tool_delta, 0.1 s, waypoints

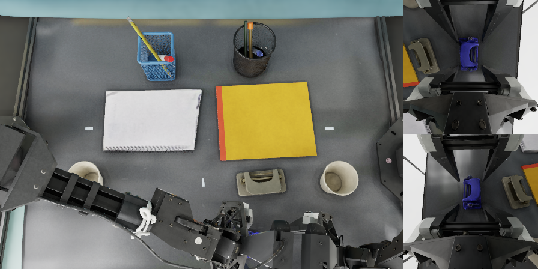R 145 763 -20, -70 71 6, 11 2 99, 64. L 66 751 -11, 36 93 -4, -11 0 -99, 64. Camera 785, -2 96 28, 100 2 0

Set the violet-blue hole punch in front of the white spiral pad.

R498503507499499500501 L493497515501498499501
